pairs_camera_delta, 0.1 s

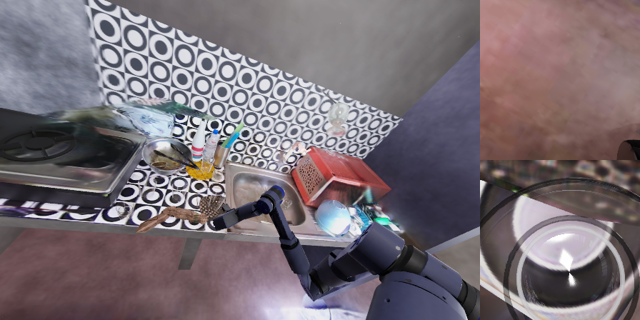R -77 263 716, -54 42 73, 74 -17 65, 70. L -733 683 311, -54 42 73, 74 -17 65, 82. Base. Head -41 43. Camera 686, 32 -75 -58

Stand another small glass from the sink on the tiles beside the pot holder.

R: position x=+3 y=+1 z=-6 rotation rx=-0.1 ry=-0.2 rz=-0.5 grip=+1 | L: position x=+0 y=+0 z=+0 | base forward=+0 left=+0 turn_left=+0.0 | head pan=+0.1 tilt=+0.0
